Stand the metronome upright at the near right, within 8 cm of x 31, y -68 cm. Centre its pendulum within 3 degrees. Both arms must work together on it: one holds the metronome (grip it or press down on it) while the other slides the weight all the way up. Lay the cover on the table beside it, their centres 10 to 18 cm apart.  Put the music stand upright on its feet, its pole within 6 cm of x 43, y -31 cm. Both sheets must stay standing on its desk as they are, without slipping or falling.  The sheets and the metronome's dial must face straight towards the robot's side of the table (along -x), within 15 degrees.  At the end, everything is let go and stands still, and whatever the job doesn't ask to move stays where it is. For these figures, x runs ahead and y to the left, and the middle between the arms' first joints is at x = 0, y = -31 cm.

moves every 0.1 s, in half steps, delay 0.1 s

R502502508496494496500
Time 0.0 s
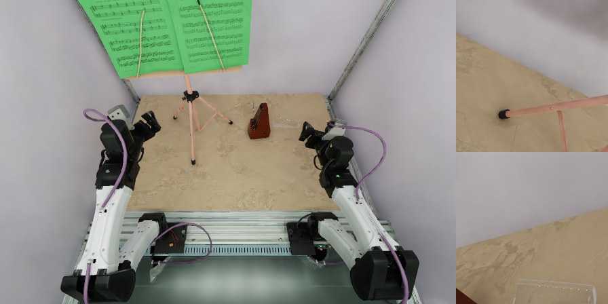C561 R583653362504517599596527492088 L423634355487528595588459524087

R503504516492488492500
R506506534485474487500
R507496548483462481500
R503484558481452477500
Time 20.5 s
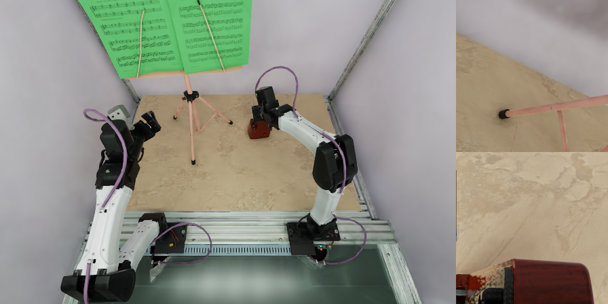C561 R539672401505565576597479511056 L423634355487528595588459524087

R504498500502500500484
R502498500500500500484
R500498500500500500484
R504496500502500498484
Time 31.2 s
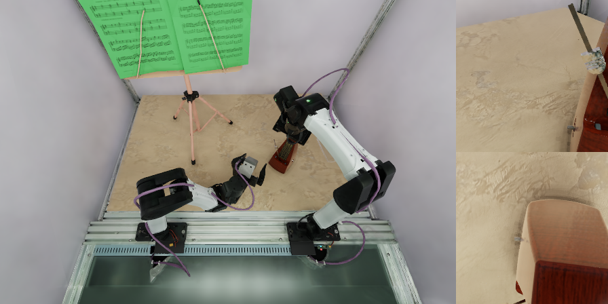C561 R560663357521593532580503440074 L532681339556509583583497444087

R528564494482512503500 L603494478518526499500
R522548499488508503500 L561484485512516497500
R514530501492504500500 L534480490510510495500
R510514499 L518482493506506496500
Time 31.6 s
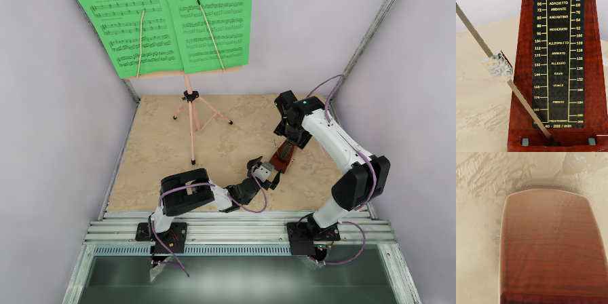C561 R562670357520595525577501436074 L543683337563505578578501437087

R512508497 L514484493506506496500
R514508493494502498500 L514486493504506496500
R514508493494502498500 L514486493504506496500
R514508493494502496500 L512488495504504498500
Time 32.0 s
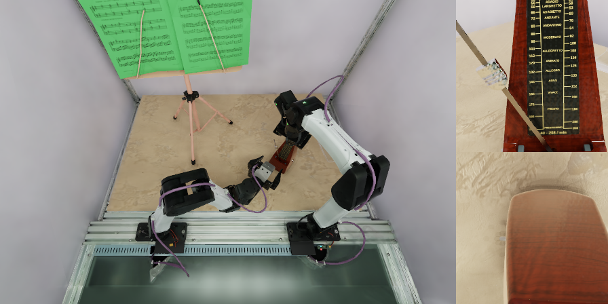C561 R562670357519595526577502436074 L544682336564504577577501436087

R510508493496500496500 L510492495
R506506494 L506496498
R506504494
R504498496
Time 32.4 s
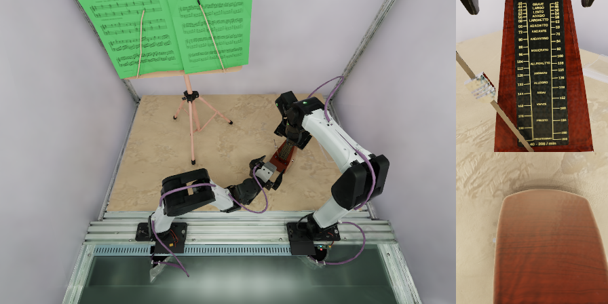C561 R563672357520595524576500435074 L545681336565502576576501435087

R504498496
R504498498
R502498498
hold
R502496500
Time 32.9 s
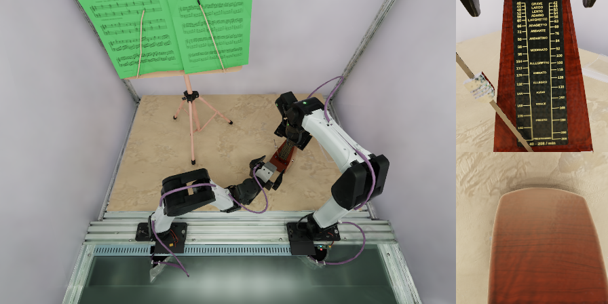C561 R563672356521595523577499436074 L545681336565502576576501435087

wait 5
R504498498500500500492 L496502508494500492492
R506498496500500500492 L495504516487500487492
R506498496500500500484 L494504528479500477484
R506498496500500500484 L492506536472500469484
R504496498502502502484 L489506547468500464484
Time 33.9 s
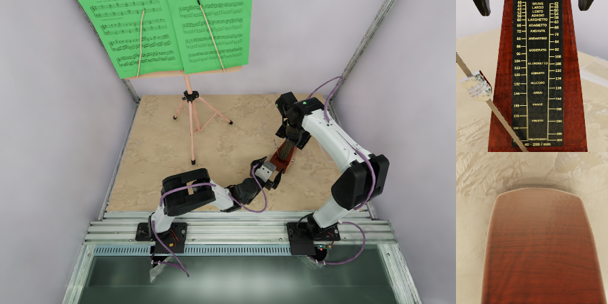C561 R564672356521595523577498436055 L545681337565502576575492435068

R504494498502502502484 L489508549466500462490
R504494498502502502484 L490508545464502460495
R502494500502500502484 L490506543464502458500
R502496500502500502492 L505504548468502464500
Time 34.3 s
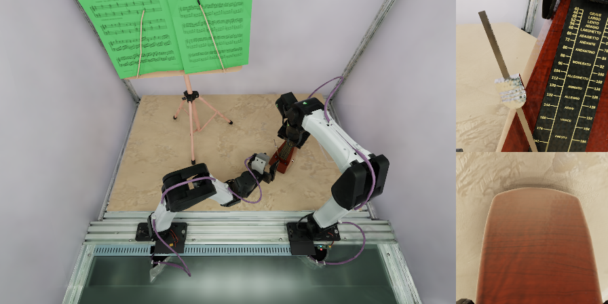C561 R564672356521595522577498436048 L544682344565502576573470439059

R500498500502500502492 L515504549474502469500
R500498500502500502492 L520504541481502477500
L520510531485502489500
R496498502 L517514525490502497500
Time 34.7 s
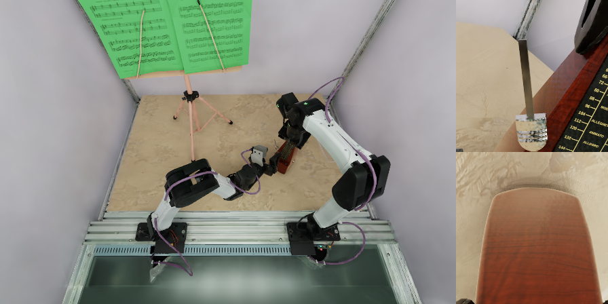C561 R564672355522595522576498435048 L547681350565500576568456442059

R496498502 L517512525492502498500
R496500502 L513514525494500500500
R496500502 L507516522492500502500
R496500504 L505516520494498502500
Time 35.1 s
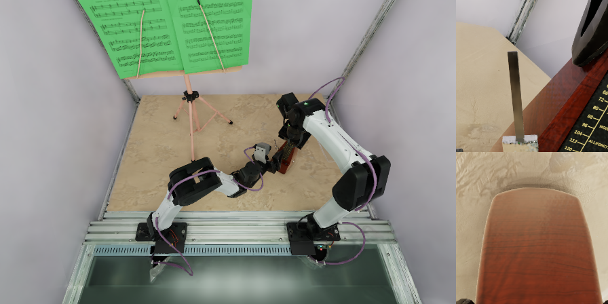C561 R565672355521595523576498435048 L550680353566499575567454441059

R496500504 L507514520494500502500
R496500504 L509512522
R496500504 L505514520494498502500
R496500504 L499514516494498502500
